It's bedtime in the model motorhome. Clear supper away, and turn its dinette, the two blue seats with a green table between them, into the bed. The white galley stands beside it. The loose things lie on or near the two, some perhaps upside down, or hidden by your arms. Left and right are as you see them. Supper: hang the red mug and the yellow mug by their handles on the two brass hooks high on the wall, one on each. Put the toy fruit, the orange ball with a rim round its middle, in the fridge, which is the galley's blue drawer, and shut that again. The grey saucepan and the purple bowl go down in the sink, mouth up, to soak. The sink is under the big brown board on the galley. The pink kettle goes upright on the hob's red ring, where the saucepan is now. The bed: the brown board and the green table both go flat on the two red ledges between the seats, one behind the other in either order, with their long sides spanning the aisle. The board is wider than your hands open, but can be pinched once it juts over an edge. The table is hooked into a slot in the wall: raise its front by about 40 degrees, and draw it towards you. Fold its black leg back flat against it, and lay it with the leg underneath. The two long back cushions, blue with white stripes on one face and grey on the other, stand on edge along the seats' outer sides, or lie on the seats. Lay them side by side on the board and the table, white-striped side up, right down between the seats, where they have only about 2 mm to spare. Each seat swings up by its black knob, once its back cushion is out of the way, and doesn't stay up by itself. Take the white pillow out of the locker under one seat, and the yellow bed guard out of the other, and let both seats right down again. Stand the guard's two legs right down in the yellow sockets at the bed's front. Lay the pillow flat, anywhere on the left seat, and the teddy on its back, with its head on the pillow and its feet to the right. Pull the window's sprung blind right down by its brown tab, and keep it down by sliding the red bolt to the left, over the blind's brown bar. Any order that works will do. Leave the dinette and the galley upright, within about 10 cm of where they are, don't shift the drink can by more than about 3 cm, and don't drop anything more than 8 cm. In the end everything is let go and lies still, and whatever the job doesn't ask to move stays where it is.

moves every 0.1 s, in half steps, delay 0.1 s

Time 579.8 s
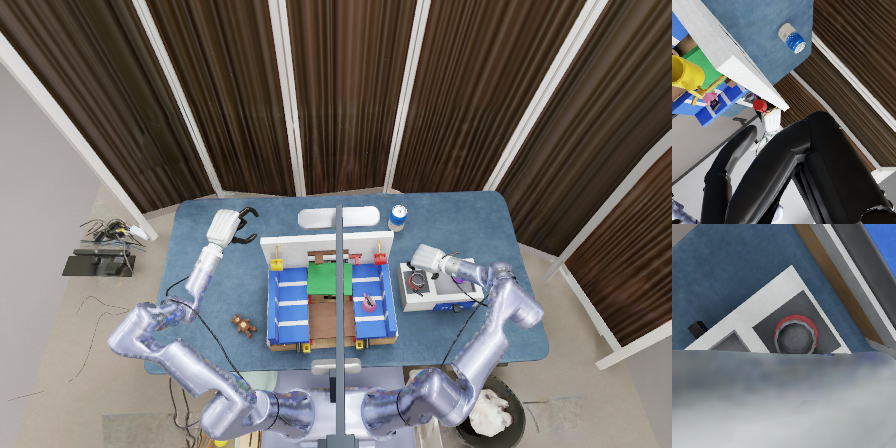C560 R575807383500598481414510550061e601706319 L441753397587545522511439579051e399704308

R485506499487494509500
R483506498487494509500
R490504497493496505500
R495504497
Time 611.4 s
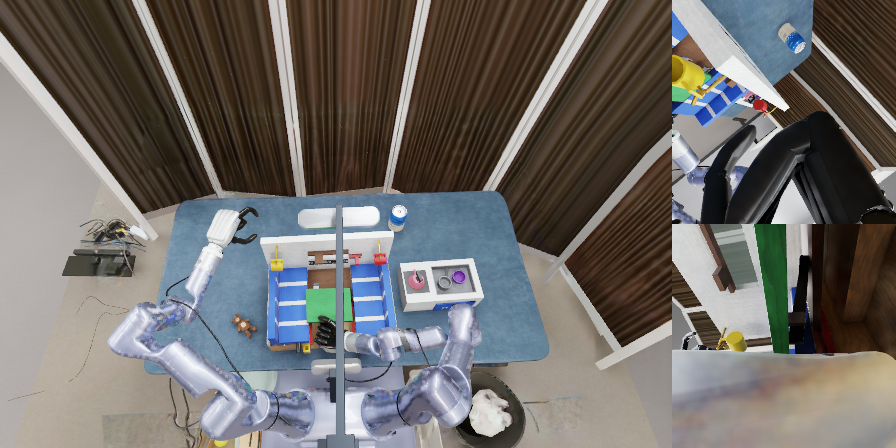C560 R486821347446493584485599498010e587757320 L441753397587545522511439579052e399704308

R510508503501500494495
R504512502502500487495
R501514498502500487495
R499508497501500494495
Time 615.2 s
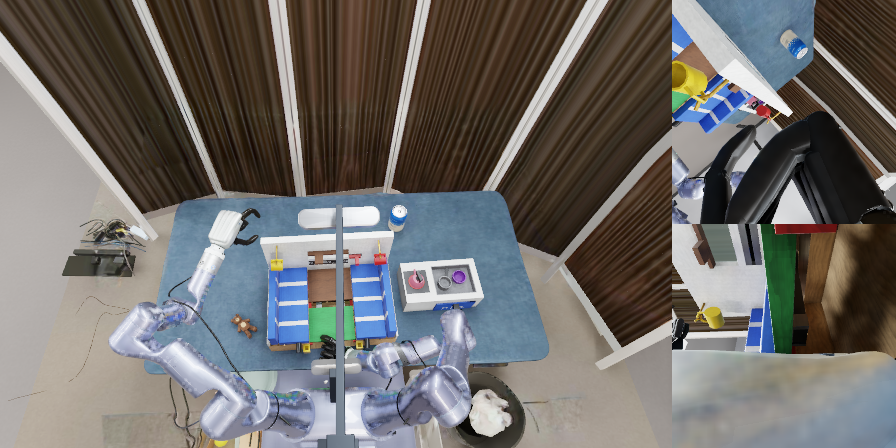C560 R488830334440501580498600498019e584762318 L444755396584549524515438577052e399705309

R502502501500500500506 L541520485506504505500
R507502486500492500500 L541520485505502507500
R513500469500482500500 L552528481510502516500
R518500464498480499500 L569534474509506513500
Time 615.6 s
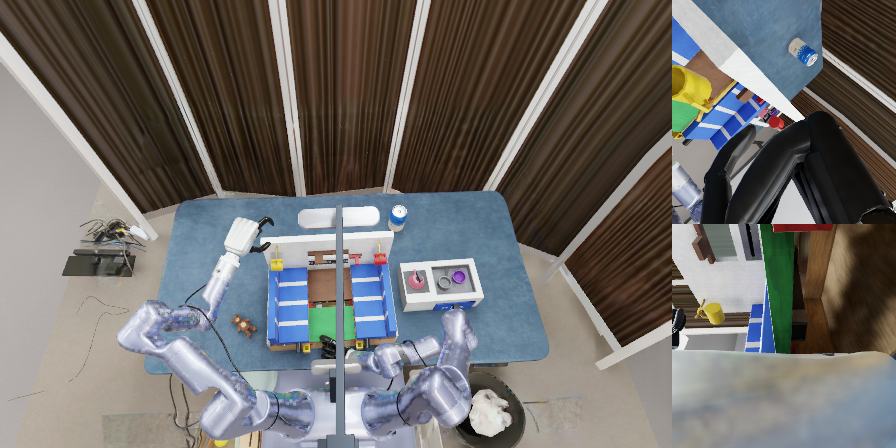C560 R489831331436501577498600498027e585761318 L453761392578556526523435572052e400710312

R513500479498488499500 L542520483505504507500
R514496485493498496500 L542520483505504507500
R521490481487502496500 L552528481511502514500
R528490480483504494500 L566536475509504513500
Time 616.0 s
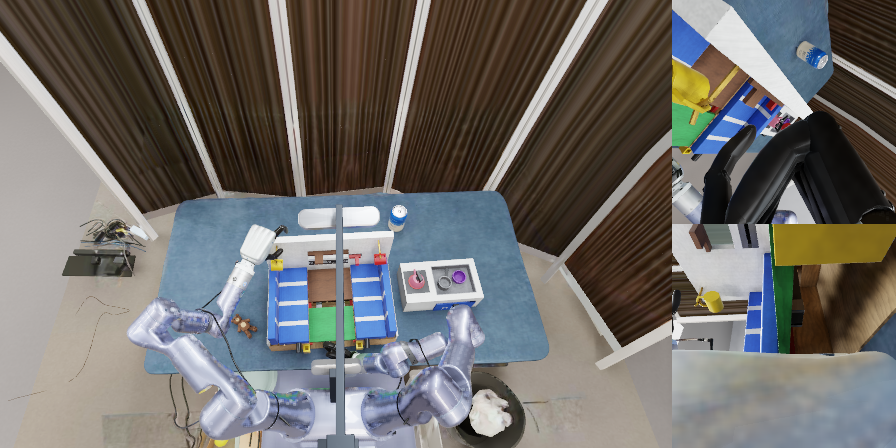C560 R492830326431505572500600493027e588756320 L463766389573562528531433567052e402716316

R518494491491502496500 L542522483504504506500
R513492496491506496500 L542520483505504507500
R520490496487512496500 L552528481510502516500
R522488496483512494500 L567536473508504515500
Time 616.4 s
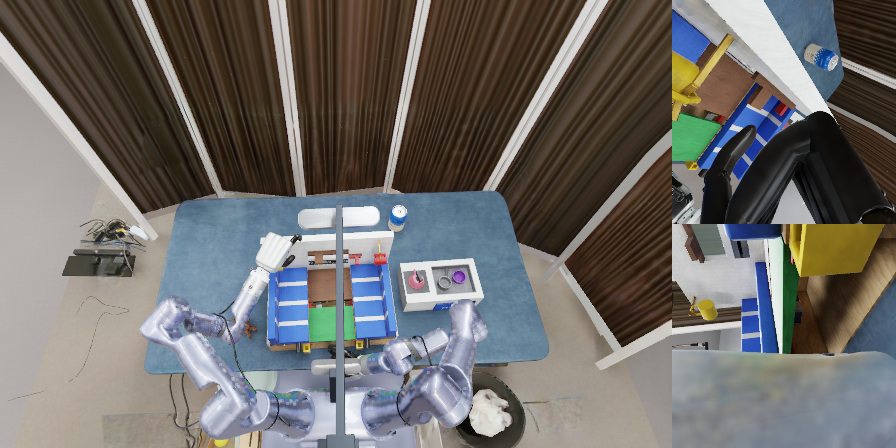C560 R496828324435514574503599484027e589752322 L472772386567567531539432562051e406723319

R514494498489508495500 L542522483505504507500
R512492499491508496500 L545518482503504508500
R518490496487510496500 L554520482508504515500
R522488496483512494500 L572524473508508515500
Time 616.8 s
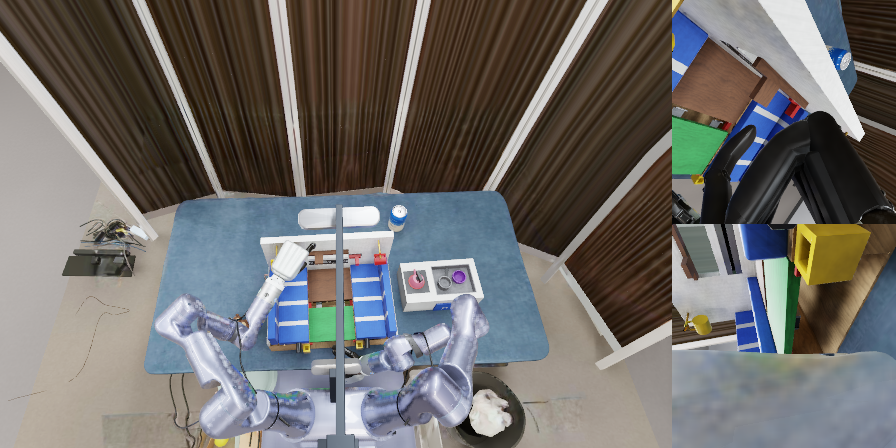C560 R499827323441523577504597474027e589748324 L482777382560572534547433558051e411729323

R514492498489508495500 L544514484504504509500
R513492497491508496500 L546504485499504511500
R518490496487512496500 L560498483500504518500
R521488495483512494500 L579496472498510517500
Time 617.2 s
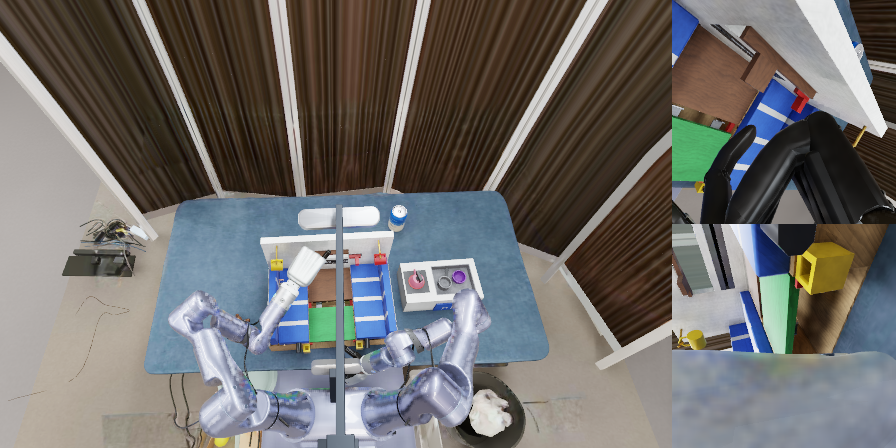C560 R503825322448533579506593465027e589743326 L492779379552578535556438554051e417732326

R513492497490506497500 L550500480497506510500
R513492497490508497500 L548492484495506511500
R518490496485512495500 L557486484494506517500
R521488495483512494500 L574476477495510520500e546462519
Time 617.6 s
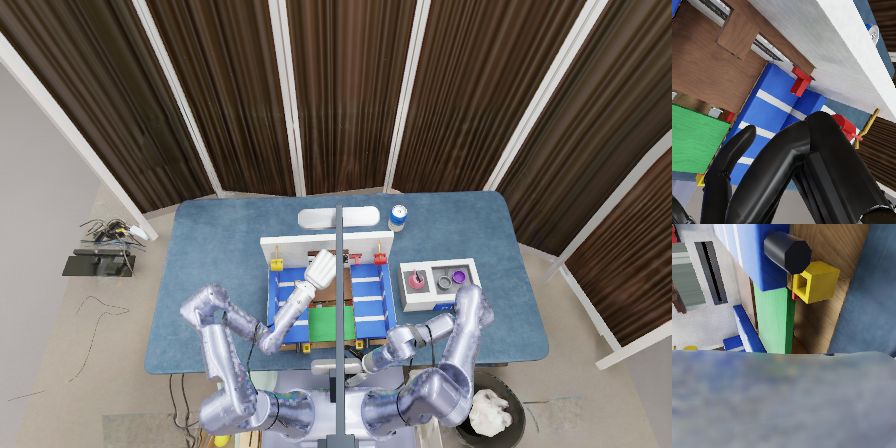C560 R506824321454542578506589456027e590738328 L503779375545584531565446553051e424728330

R513492497491508496500 L548484484496506512500
R513492497491508496500 L548488484496508509500
R518488496485510495500 L557492484495508518500
R521486495483512494500 L574486477495512520500
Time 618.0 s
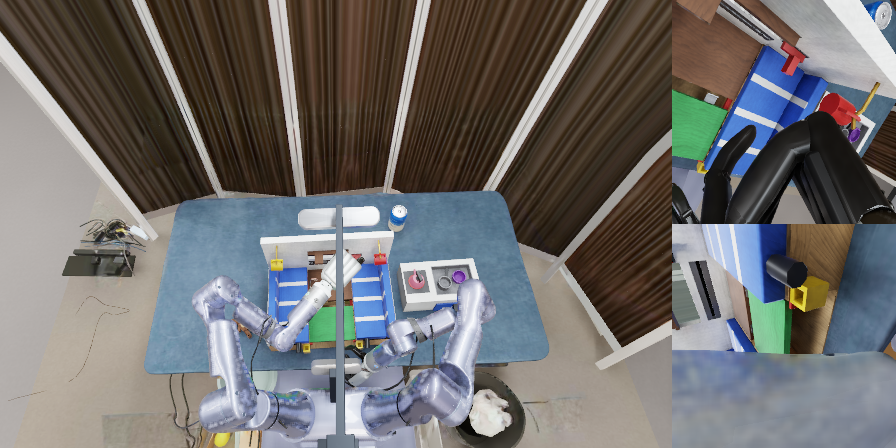C560 R510822320462551577506585447027e589732329 L514777372535590527573456552051e432722333

R512492499490508497500 L573504479494518517500
R504498502 L570522481494524517500
L549524491495520515500
L539532493495522511500
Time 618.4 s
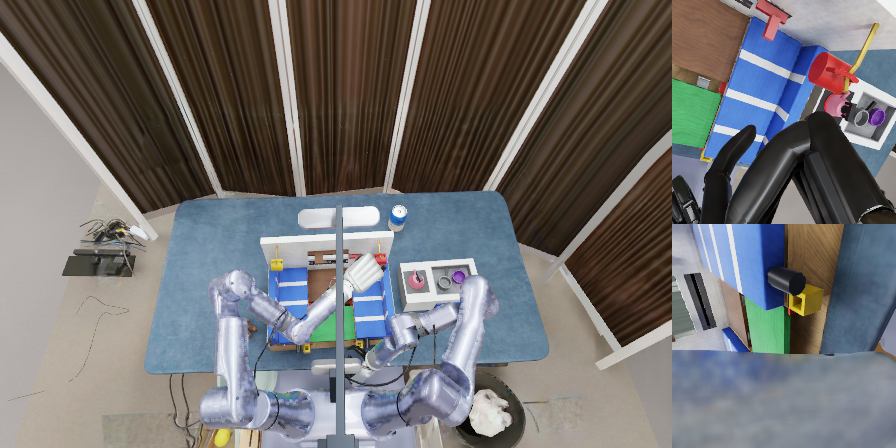C560 R511821319465556575505581442027e590727330 L528779368526595518584468543051e442715335

L536550496496524509500
L526550497497522510500
L526554497496522509500
L528554498496524507500
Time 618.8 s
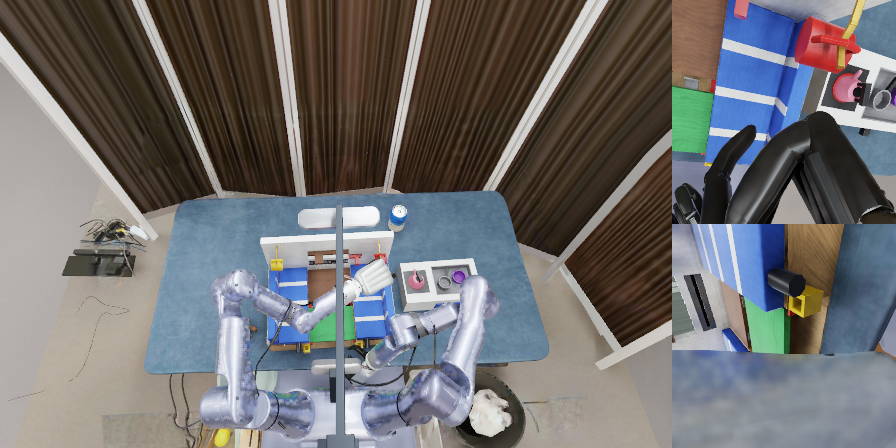C560 R512821319466556575505581442027e590727330 L535787367523597511592474529051e443716335

L524554496496520509500
L512532499497510505500
L512524499498510504500
L513526500498512504500
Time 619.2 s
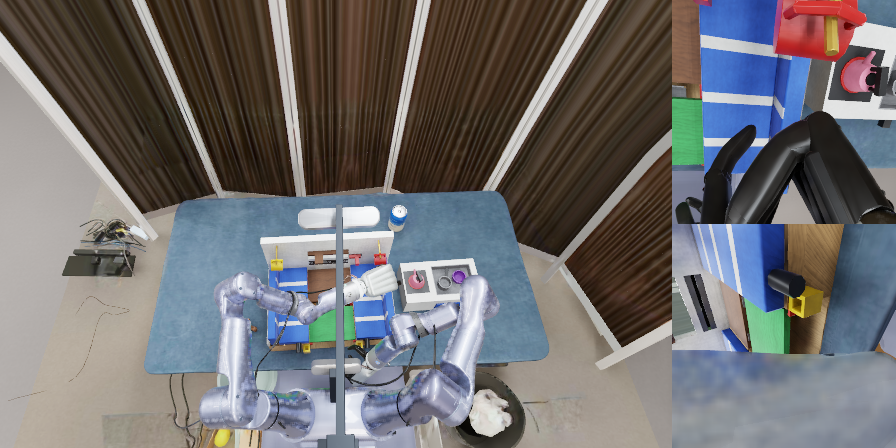C560 R512821319466556575505581442027e590727330 L540796366520598505596479518051e444721335

L511526501500510504500
L509520500498508504500
L509516500499508502500
L506514501499506502500
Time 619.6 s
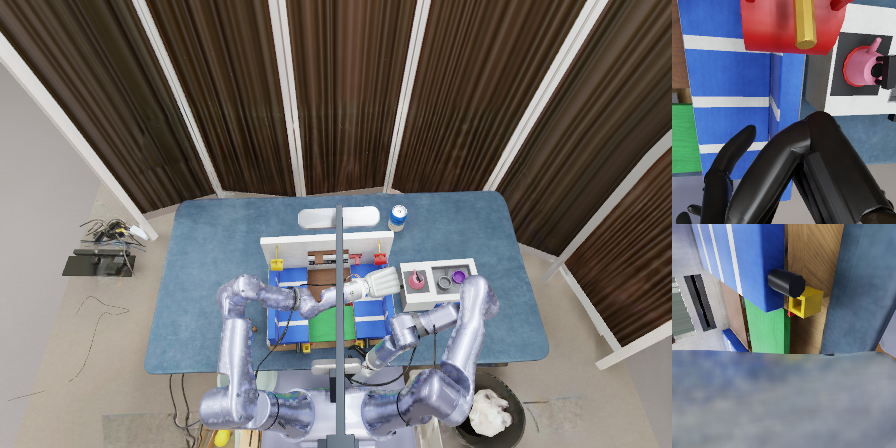C560 R512821319466556575505581442027e590727330 L542800366519598503598481512051e444725335

L506516501499504502500
L506514501499506502500
L507514499499506502500
L504508502
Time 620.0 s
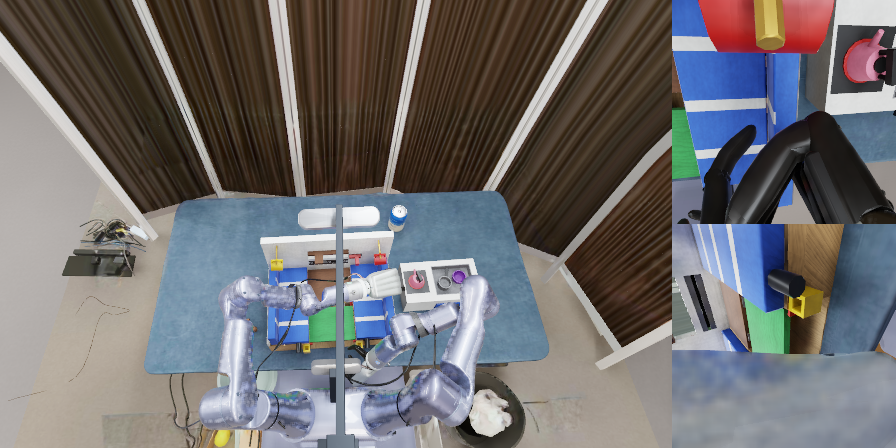C560 R512821319466556575505581442027e590727330 L543803366518598501598482508051e445727335

L502504501
hold
hold
hold
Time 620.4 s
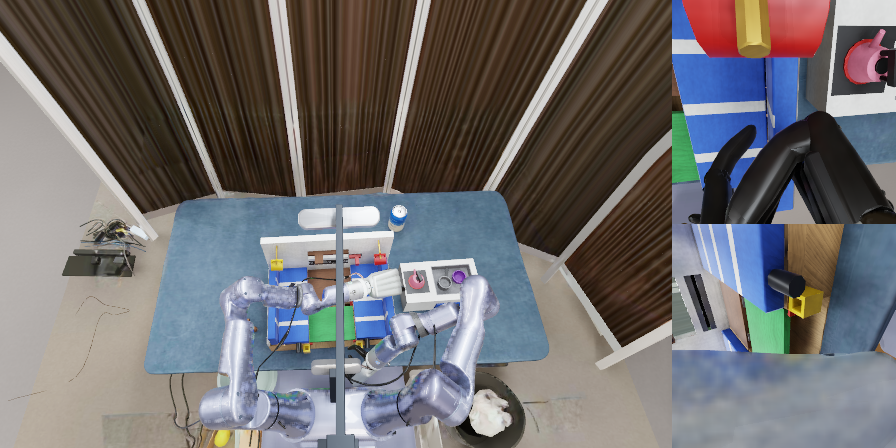C560 R512821319466556575505581442027e590727330 L544803366517598501598483507051e445729335

hold
L503524499
L507548499
L504554497
L503544499
L502524501500500500460
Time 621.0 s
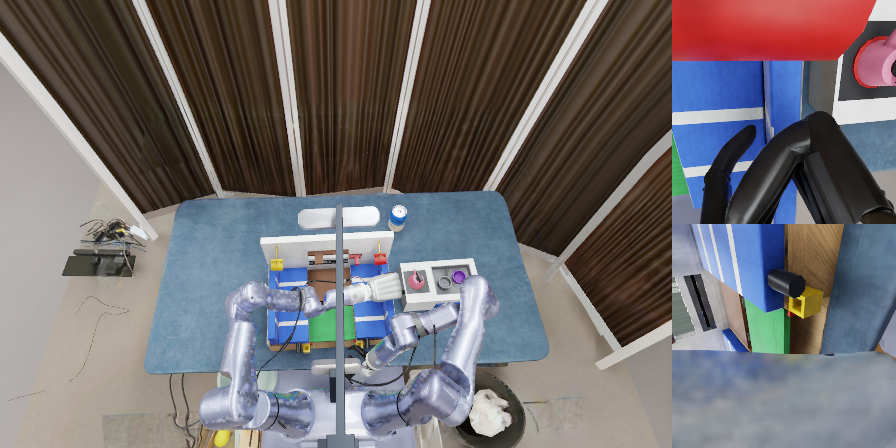C560 R512821319466556575505581442027e590727330 L545811366517598501598483507051e447734334

L500508500500500500460
L499500502500500500481
L499500502500500500480
L499500502500500500480
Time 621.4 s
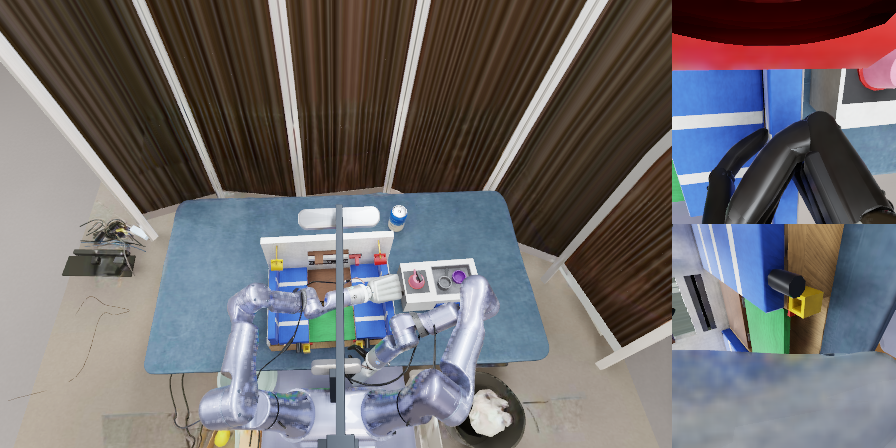C560 R512821319466556575505581442027e590727330 L545813366517598501598483507025e448736334

hold
L499484502
L499468502
L502456501
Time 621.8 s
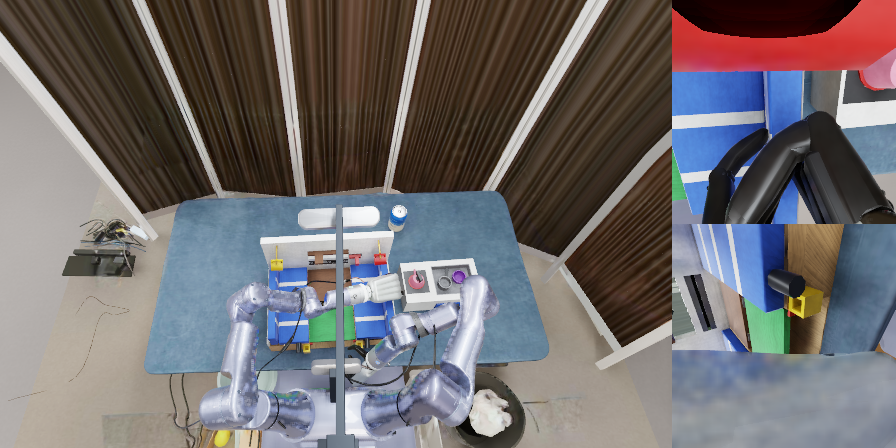C560 R512821319466556575505581442028e590727330 L545812366517599501598483507025e448734334

L502454501
L503472499
L503488499
L502498496
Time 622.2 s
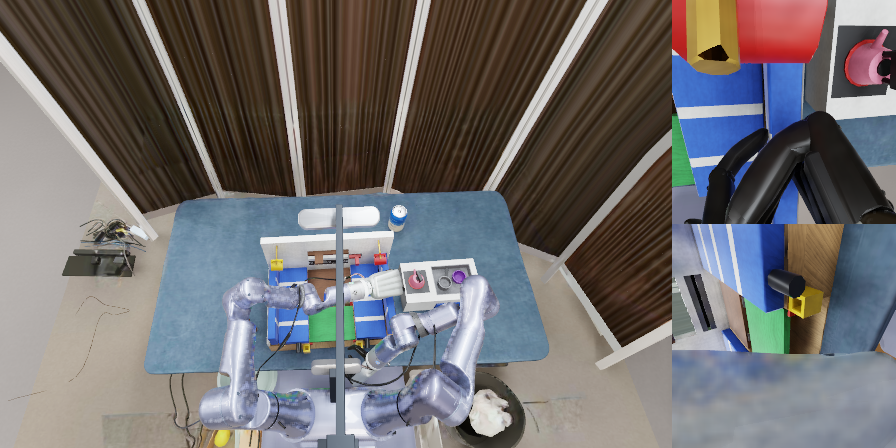C560 R512821319466556575505581442028e590727330 L545806366517599501598483507025e446729335

hold
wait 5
R530496499501498498500 L494496499
R559494498 L488494496501500503490
R575494497501498498500 L482496495
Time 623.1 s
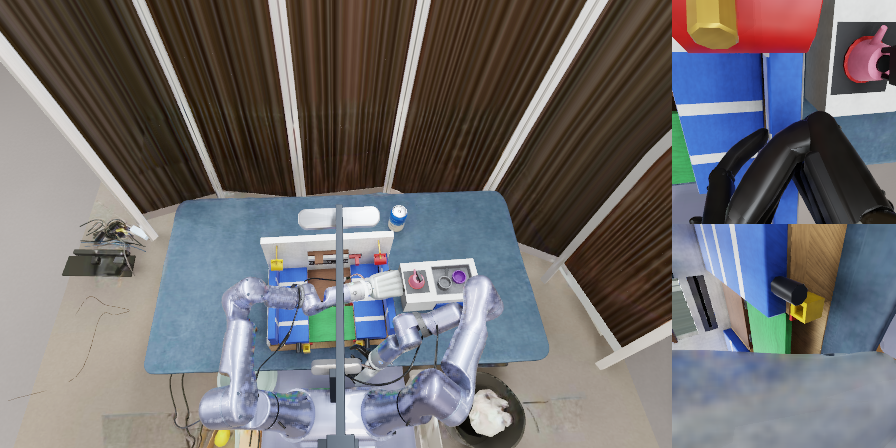C560 R516820319465556575506582442028e592725328 L544805366517599501598483506025e446729335

R548496497 L487500496
R547496499499498497500 L487500496499500502490
R559492498 L484498496498500504490
R576494500499500497500 L482498495
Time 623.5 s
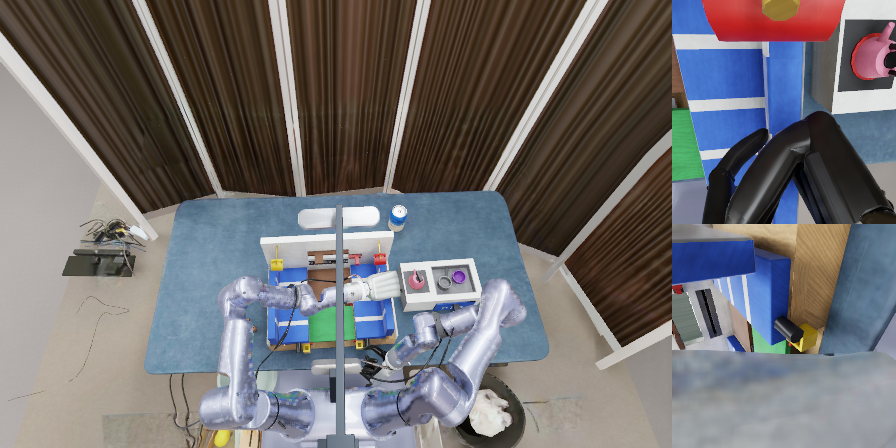C560 R527819319462555574509582444028e600716322 L542804364516599501599484506025e444727335

R549496500 L486500497
R549496500498502499500 L482502487500498504490
R561494499500496500500 L476500477501498507490
R580498502500502496500 L476498468496500507490
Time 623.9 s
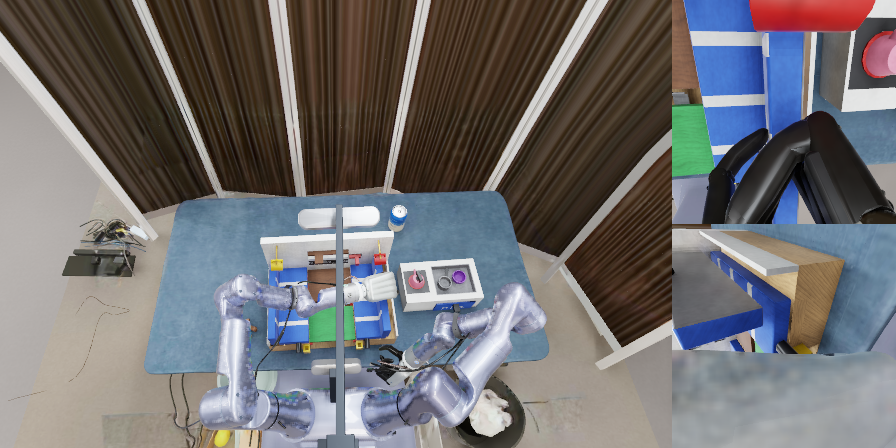C560 R539817319458554573511583445028e605707315 L539803363513599501599487507025e443724335

R551498501 L483498480
R549492505502490496500 L471498472499500511490
R556484508506472496500 L456500458499500520490
R553486511504472491500 L443502462497500528490
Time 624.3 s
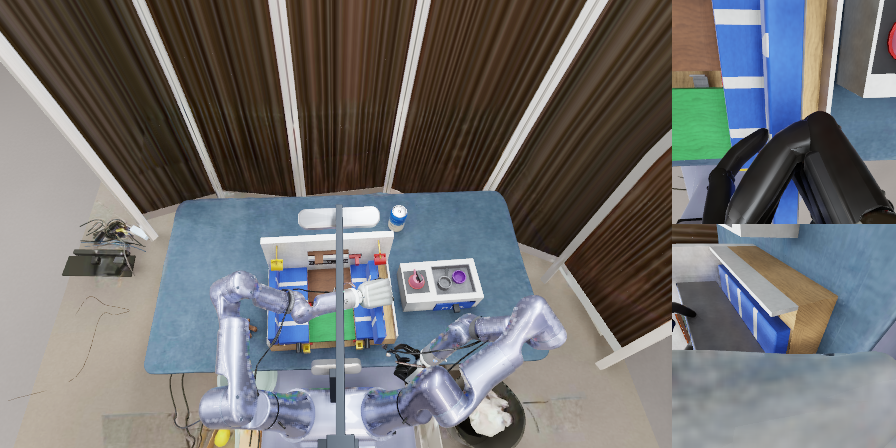C560 R551816319453553570518584449028e610702306 L533803356506600500600494507025e443717335

R528488512506470492500 L431506481496500534490
R509492509504480496500 L456504494498500521490
R506492510504478496500 L456504498500500522490
R505488512507466495500 L439508496499500533490
